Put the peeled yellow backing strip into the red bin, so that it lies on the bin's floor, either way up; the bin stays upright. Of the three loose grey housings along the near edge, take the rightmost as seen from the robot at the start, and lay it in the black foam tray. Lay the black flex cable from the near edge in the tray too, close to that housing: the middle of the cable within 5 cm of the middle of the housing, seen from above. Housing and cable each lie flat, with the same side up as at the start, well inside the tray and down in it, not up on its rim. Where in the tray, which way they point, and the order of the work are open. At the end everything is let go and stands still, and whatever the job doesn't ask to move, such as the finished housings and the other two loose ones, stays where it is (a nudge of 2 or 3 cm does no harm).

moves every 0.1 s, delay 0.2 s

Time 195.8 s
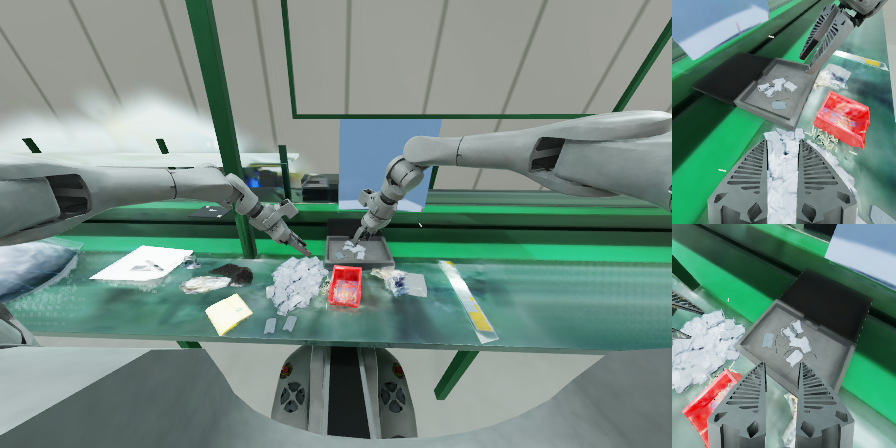C530 R528613405477591535583500556059e598524317 L473617396553581525542501409054e400512303 E500530

done
